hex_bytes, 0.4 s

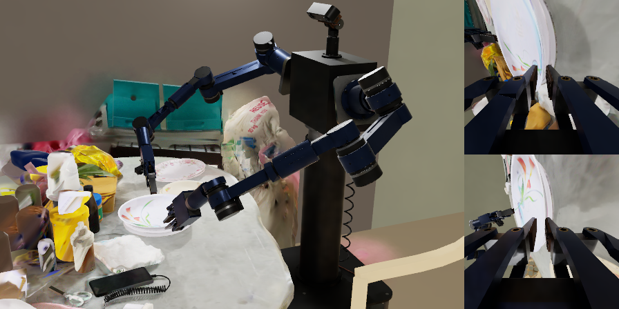R -280 779 1761, 25 51 -82, -13 86 49, 12. L -197 776 1498, -46 66 59, 27 74 -61, 13. Camera 851, 0 34 94, 100 0 0

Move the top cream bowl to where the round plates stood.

80F7ED734800800800D367F07F572B800800800D30
